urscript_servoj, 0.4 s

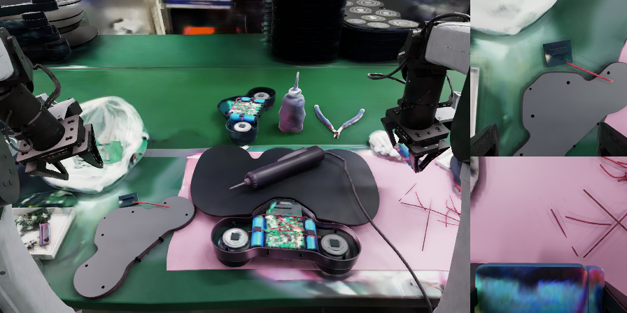R joints -9 121 105 -70 9 68, 418 -310 98, 6 -16 -99, -98 -22 -2, 73. L joints 25 97 83 -68 16 10, 325 321 143, 23 -19 -95, 20 -95 24, 66. Camera -116 13 541, 76 4 -64, 3 -100 -3
servoj([-0.1575, 2.1059, 1.8362, -1.2181, 0.1506, 1.1921]) # right
rq_move(66) # right
servoj([0.4340, 1.6916, 1.4431, -1.1843, 0.2735, 0.1813]) # left
rq_move(85) # left

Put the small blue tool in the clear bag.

servoj([-0.1087, 2.0407, 1.9417, -1.3169, -0.1097, 1.0394]) # right
rq_move(108) # right
servoj([0.3567, 1.5854, 1.3128, -0.9673, 0.4600, 0.2144]) # left
